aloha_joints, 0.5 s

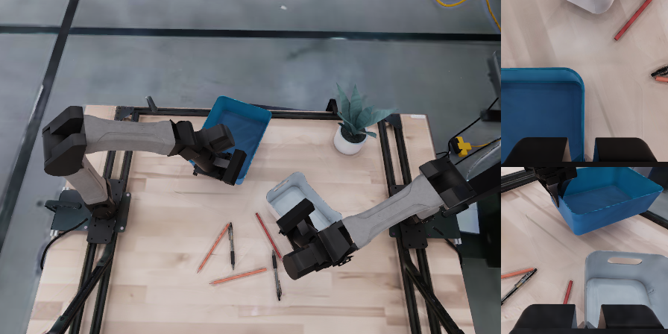R joints 23 107 75 -44 55 67, -58 -76 110, 67 48 -56, 63 -77 9, 1. L joints 20 94 64 -40 6 39, 108 144 90, 0 -35 -94, -92 36 -14, 2. Camera -309 47 1031, 42 -2 -91, 1 -100 3
[0.350, 1.643, 1.116, -0.698, 0.106, 0.674, 0.02, 0.394, 1.873, 1.312, -0.771, 0.953, 1.167, 0.01]

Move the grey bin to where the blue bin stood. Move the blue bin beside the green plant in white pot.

[0.350, 1.641, 1.151, -0.752, 0.130, 0.718, 0.00, 0.492, 1.852, 1.378, -0.833, 0.947, 1.115, 0.00]
